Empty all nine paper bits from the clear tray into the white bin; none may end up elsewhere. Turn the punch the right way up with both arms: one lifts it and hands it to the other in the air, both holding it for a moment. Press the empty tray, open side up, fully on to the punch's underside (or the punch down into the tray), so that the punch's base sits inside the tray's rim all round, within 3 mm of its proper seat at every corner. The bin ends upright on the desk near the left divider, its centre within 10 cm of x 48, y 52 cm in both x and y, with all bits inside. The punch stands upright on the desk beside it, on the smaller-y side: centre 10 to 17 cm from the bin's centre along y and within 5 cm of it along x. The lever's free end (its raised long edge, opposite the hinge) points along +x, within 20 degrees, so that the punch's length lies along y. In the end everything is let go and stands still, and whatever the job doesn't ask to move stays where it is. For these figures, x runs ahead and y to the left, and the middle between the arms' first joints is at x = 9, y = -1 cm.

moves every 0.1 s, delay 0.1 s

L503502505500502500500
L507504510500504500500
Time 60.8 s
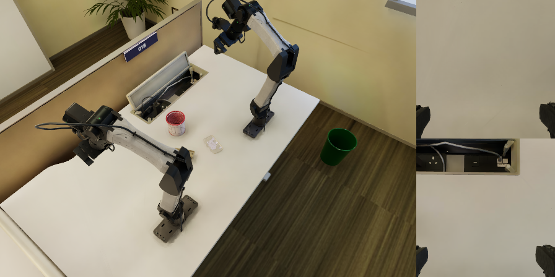C554 R517699522461588528560502580082 L408699381464589528559499581081

L515509520499508500500
L522513528499511500500
L517508521500507501500
L517506521501506501495
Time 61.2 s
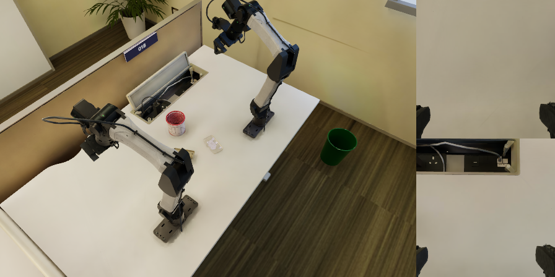C554 R517699522461588528560502580082 L413702388468590530567499574081

L517507524501507502495
L515506520500506501500
L517508522500507501494
L517509524501507501494
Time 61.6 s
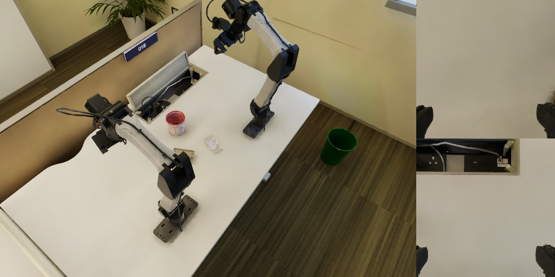C554 R517699522461588528560502580082 L418705396471590532575500567076

L515509521500506501500
L518510524501507501494
L517509526501507501494
L515510523500506500500
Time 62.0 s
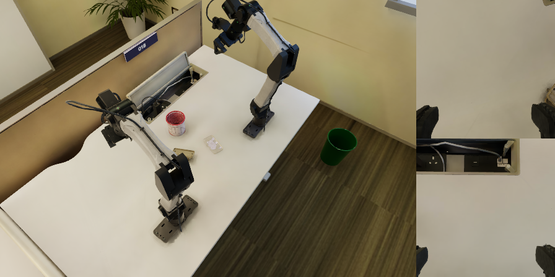C554 R517699522461588528560502580082 L424709404474590535581500559067

L517511527500508500495
L517515529499508500495
L518517530499508500500
L519519531499509500494
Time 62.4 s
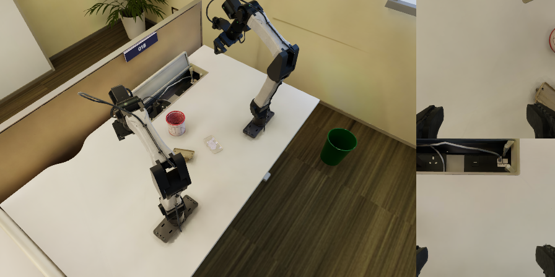C554 R517699522461588528560502580082 L431712413479590537587501549061

L518518532499509500494
L520519534499510500500
L513514525500507500500
L513515525500506500495
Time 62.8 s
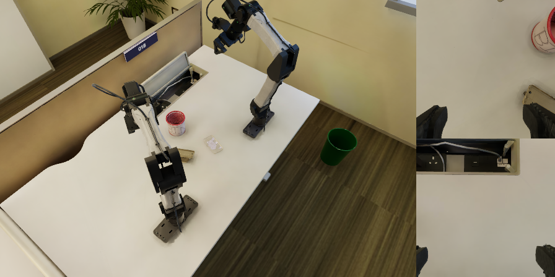C554 R517699522461588528560502580082 L438718423484591538593501537056

L515515527500507500495
L520519534499510500500
L517517527499508500500
L515516527500508500494
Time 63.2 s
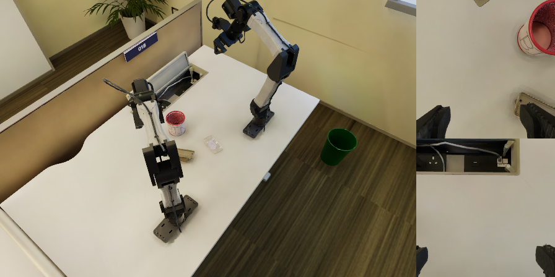C554 R517699522461588528560502580082 L443723432488591539596501528051

L515515529501508500494
L518519532500510500500
L516517528500509500500
L511513525501508500500
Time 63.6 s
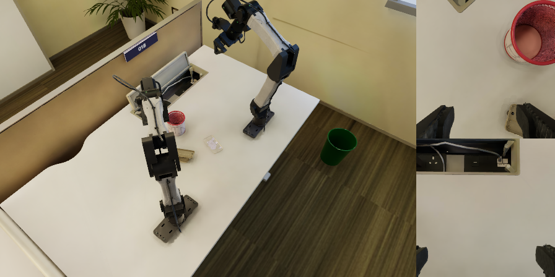C554 R517699522461588528560502580082 L448729440491592538598501520046

L508509522502506500500
L508508521502506500500
L508508519502505500500
L507505517502505500500
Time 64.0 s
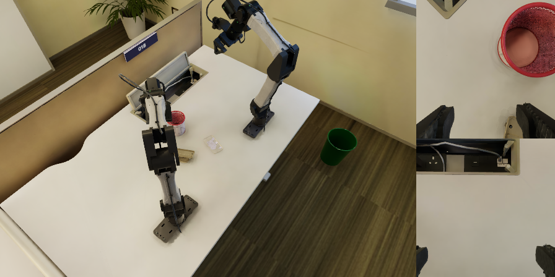C554 R517699522461588528560502580082 L450735445493593537599502515046

L506503515502504500500
L506503513502504500500
L506503512502504499500
L506502512502503499500
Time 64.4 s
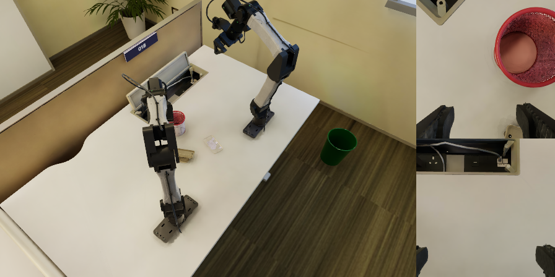C554 R517699522461588528560502580082 L451737448493592538599502512046

L506504512501503499500
L506503510501503499500
L505501508
L503497506
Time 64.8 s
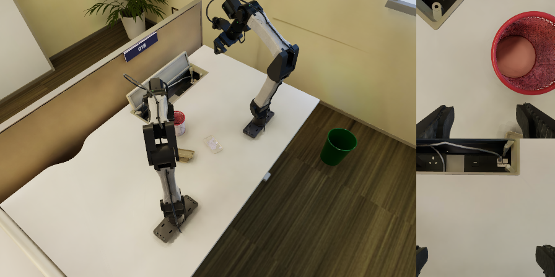C554 R517699522461588528560502580082 L452739450494592538599502511046

L503497505
L503497504
L503497504
L503498504
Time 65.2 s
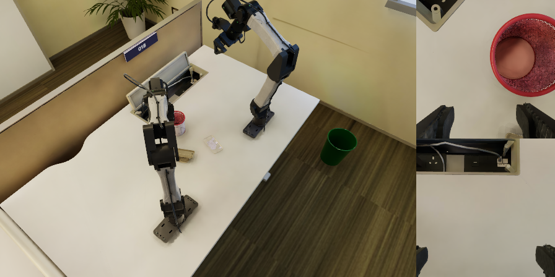C554 R517699522461588528560502580082 L452738450494592539599502510046

L502499503
L502500501
hold
hold
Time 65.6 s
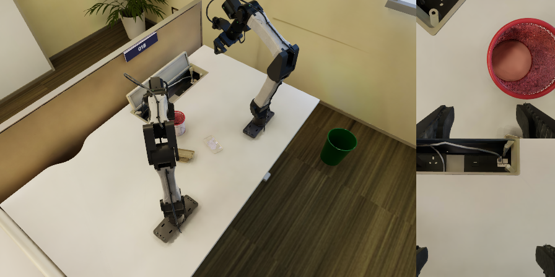C554 R517699522461588528560502580082 L453738451495592540600501509046

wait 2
L500501505498500500500
L500503511
L501510518495501499500
L501517518493501499500
L501522514491500499500
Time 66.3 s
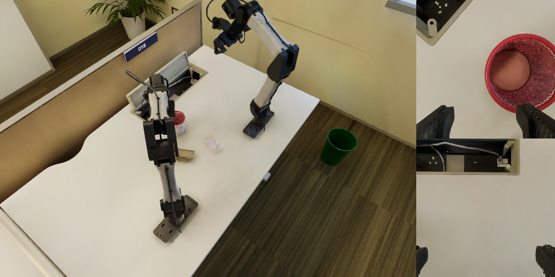C554 R517699522461588528560502580082 L453739457496592539600501508046

L502524509491500499500
L501522503492500499500
L500520501493499499500
L499517499494499499500
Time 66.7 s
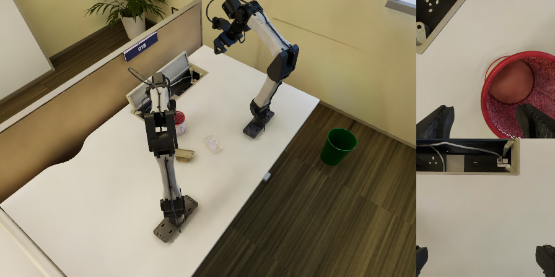C554 R517699522461588528560502580082 L453746462497594533600500507046

L499516499494499500500
L499511497496499500500
L499511497496499500500
L499510497496499500500
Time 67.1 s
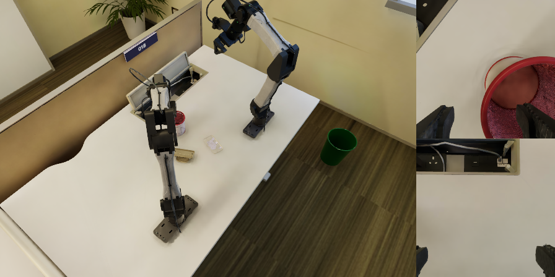C554 R517699522461588528560502580082 L453750463498596529600500507046

L499512497496499500500
L499513497495499500500
L499512497495499500500
L499511498496499500500
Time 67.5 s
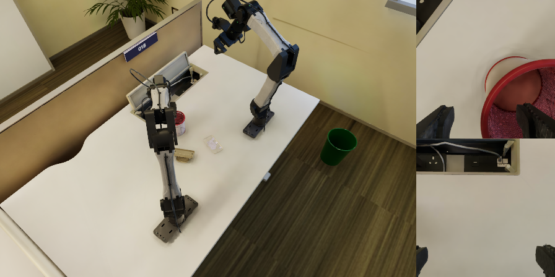C554 R517699522461588528560502580082 L453753464498596527600500507046

L499509496496499500500
L500506495497499500500
L500504495497499500492
L500504495498499500492
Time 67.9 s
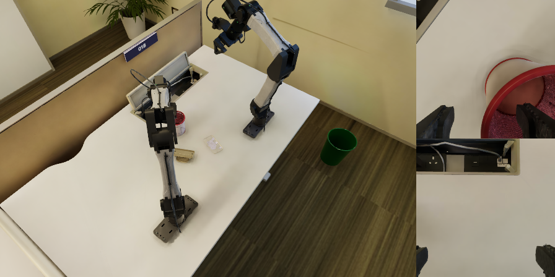C554 R517699522461588528560502580082 L453754464499597526600500507044

L500504495498499500487
L499504495498499500490
L499504495498499500482
L499504496498499500487
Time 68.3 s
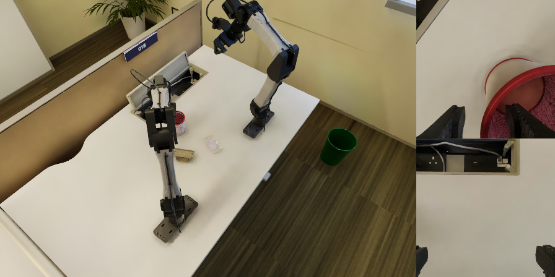C554 R517699522461588528560502580082 L453754464499597526600500507026

L500504496498499500477
L500504496498499500483
L499503497498499500494
L500503497498500500494
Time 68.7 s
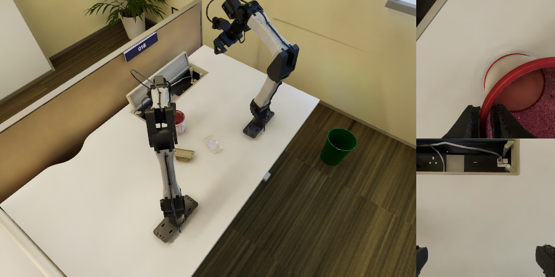C554 R517699522461588528560502580082 L453754464499597526600500507007

L500503497498500500494
L500503497
L500503498
L500503498
L500502499
L500502499
L500502499
L500502499
L500502499
L500502499
L500502499
L500502499
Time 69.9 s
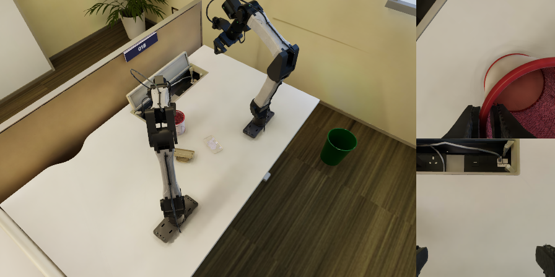C554 R517699522461588528560502580082 L453754464499597525600500507007

L500502499
L500502499
L498493496500499500494
L495485493500498500494
L487478483500494500494
L480472474500491500494
L472465466501488500494
L475465473503490501494
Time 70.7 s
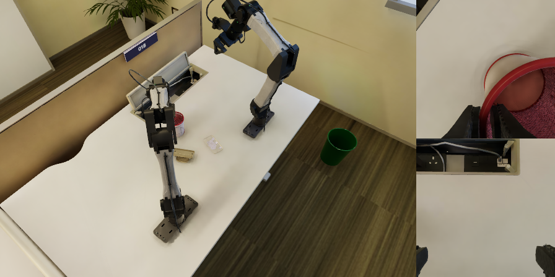C554 R517699522461588528560502580082 L451754460499598521599499511007

L474463476506489502494
L474462479509489503494
L470462474509487503494
L473463482510489503494
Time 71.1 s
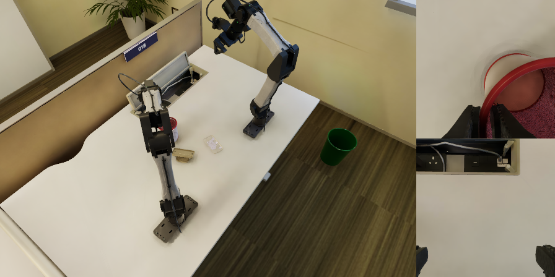C554 R517699522461588528560502580082 L444751449498599515598499521007

L472465482511488503494
L472468479510488504494
L468470473510486504494
L472469482510489504494
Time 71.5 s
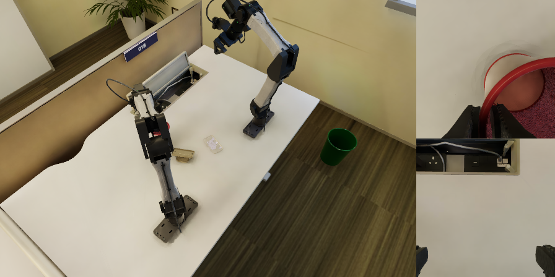C554 R517699522461588528560502580082 L437748439496599514594499533007

L472470482510489504494
L471472480510489505494
L468473473509487505494
L473473480510489505494
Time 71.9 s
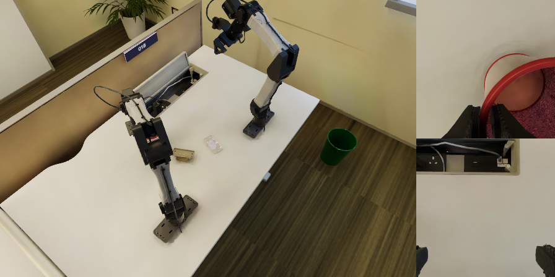C554 R517699522461588528560502580082 L429747430494599513590500544007

L473473481510490505494
L473475479509489505494
L469477474509488506494
L466477471509487506494
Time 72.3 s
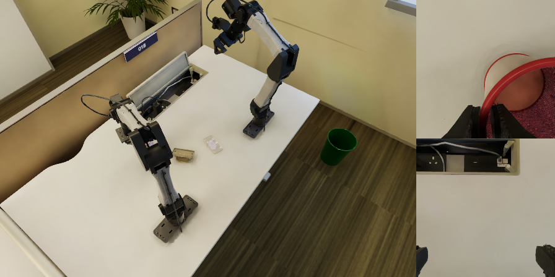C554 R517699522461588528560502580082 L421745421492599513584500554007

L466477471509487506494
L468477474508489507494
L469479474508489507494
L469480473508490507494
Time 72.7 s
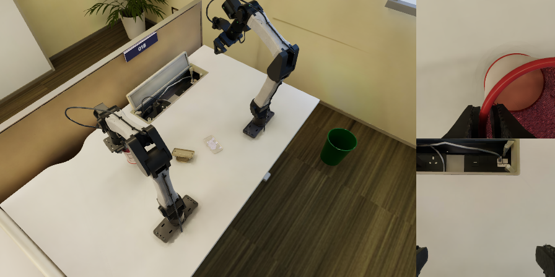C554 R517699522461588528560502580082 L411745410490599511574500567007

L470480474508491507494
L468480474508490508494
L468481474508491508494
L470481476507491508494
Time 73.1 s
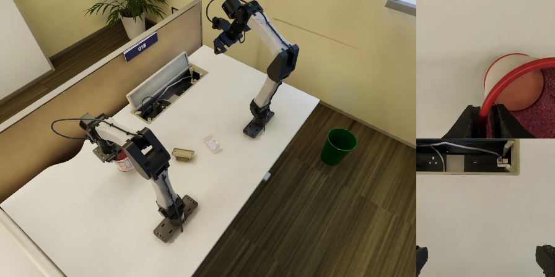C554 R517699522461588528560502580082 L403745399489599509564500577007

L468482476507491509494
L466484476507491509494
L465485476507491509494
L462488474506490509494
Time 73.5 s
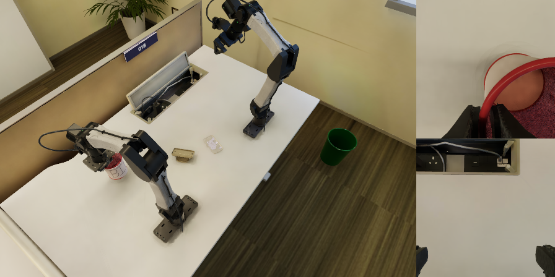C554 R517699522461588528560502580082 L396745388487599508554500584007

L461491475506490509494
L461490478505491509494
L459489479505491511494
L457488478505491512494
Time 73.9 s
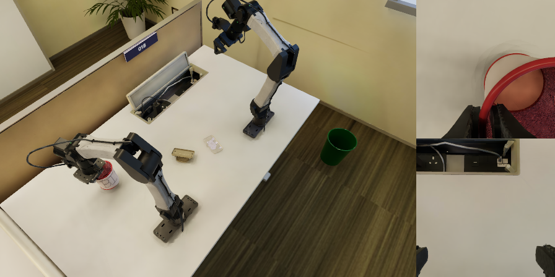C554 R517699522461588528560502580082 L389749377488599506543500591007

L459489479505491512494
L461490480505492511494
L464490485504494511494
L467489489504495512494
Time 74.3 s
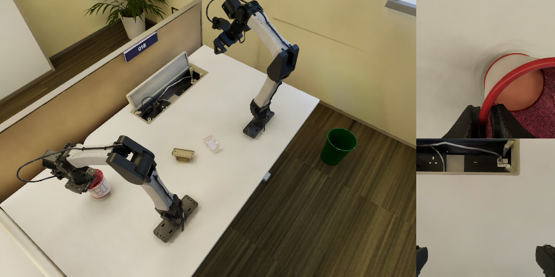C554 R517699522461588528560502580082 L382752369487599505532500595007

L470488492504496512494
L471488493504497512494
L473489494504497511494
L475490494503497511494
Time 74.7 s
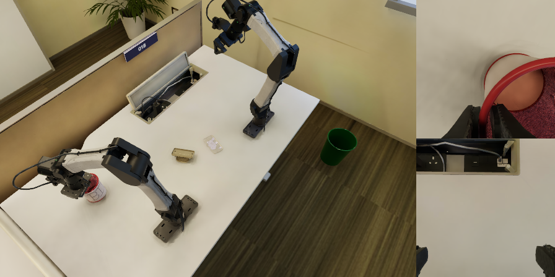C554 R517699522461588528560502580082 L378754365486599505528500596007

L478490496502498510494
L480492496502499509494
L481494496502499508494
L482496495501498508494
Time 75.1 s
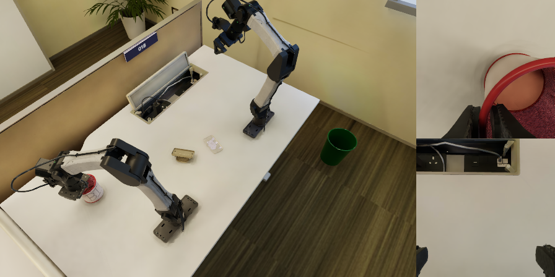C554 R517699522461588528560502580082 L376755364483598506527498596007

L483498495501498507494
L485501495501499507494
L487502495500499506494
L488502495500499506494
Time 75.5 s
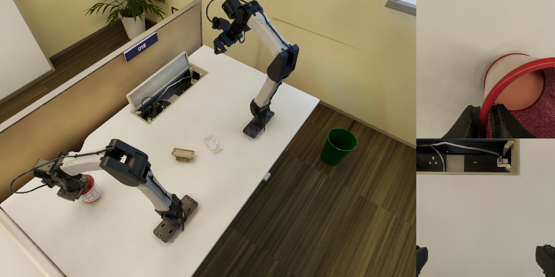C554 R517699522461588528560502580082 L374755364481598507526498597007

L491502495500499505494
L492502495500499504494
L494502495499499503494
L494501495499499503530
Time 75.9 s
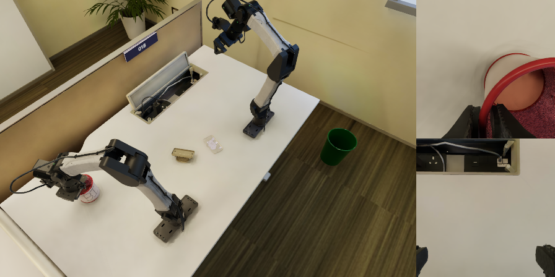C554 R517699522461588528560502580082 L373755364479598508526498597007

L494501495499499503530
L494500495500499504522
L492492496500499506500
L490488498501500507500
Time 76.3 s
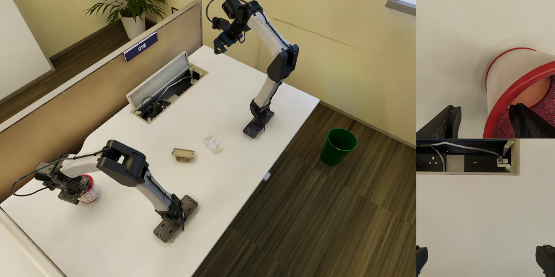C554 R517699522461588528560502580082 L374759363482598506525498597035

L492487500501500506500
L495488501501500504500
L497489501501501503500
L498491501
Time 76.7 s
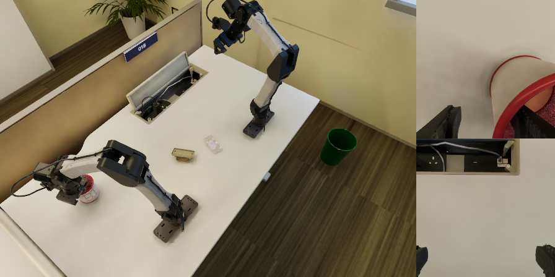C554 R517699522461588528560502580082 L372757363478597506524499597035

L499494501
L499497501
hold
hold
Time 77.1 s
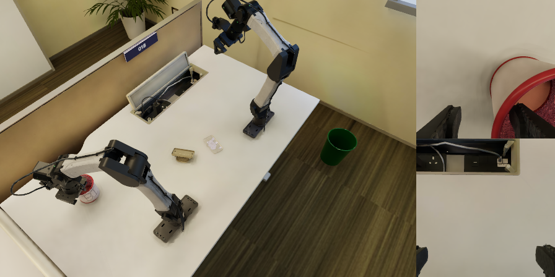C554 R517699522461588528560502580082 L372756363477597506525500597035

hold
L498489500500500503500
L498481500501500506500
L514469507503502509500
L529461514504504512500
L541472520505506509500
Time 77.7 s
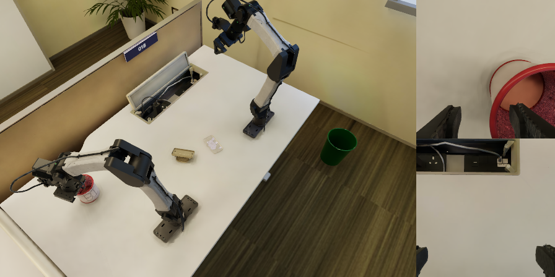C554 R517699522461588528560502580082 L373748363470595508525500597035

L544486525505507506500
L542500528505508502500
L530508521504505499500
L529507520504505500500
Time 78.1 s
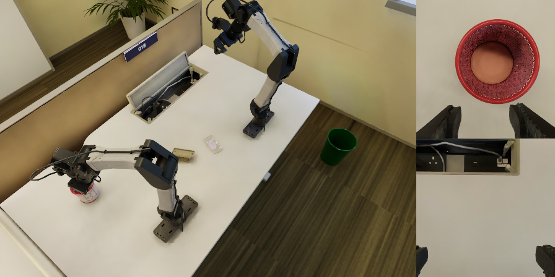C554 R517699522461588528560502580082 L385740368462591513532500595035

L532506521505505501500
L541507525505506501500
L531505521505504500500
L529505520505504500500
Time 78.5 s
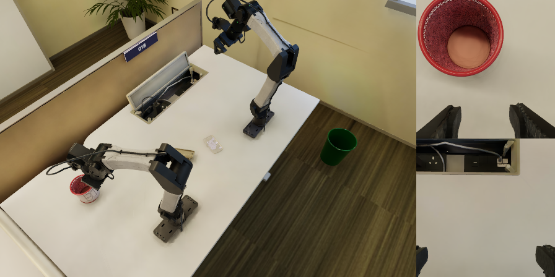C554 R517699522461588528560502580082 L397739374460590518539499592035

L532508520504504500500
L539511521504505499500
L541509523504505500500
L539508520504504500500
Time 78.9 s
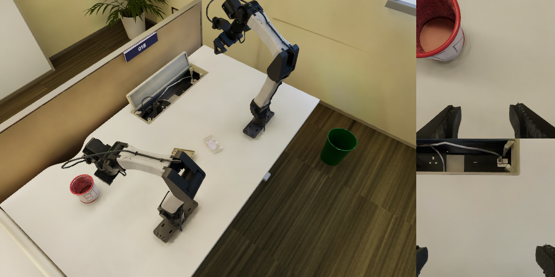C554 R517699522461588528560502580082 L407739380460588525546496589035

L530510515502502498500
L529512513502501498506
L531513513501501498506
L536515514501502498506
